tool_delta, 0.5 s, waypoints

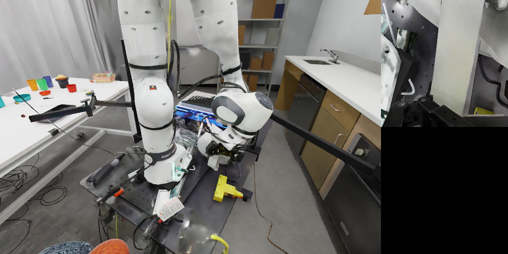R 118 518 583, -30 92 26, 95 31 -1, 88. Camera 588, 0 51 86, 100 0 0

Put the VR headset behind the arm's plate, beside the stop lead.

R538554487481525438500
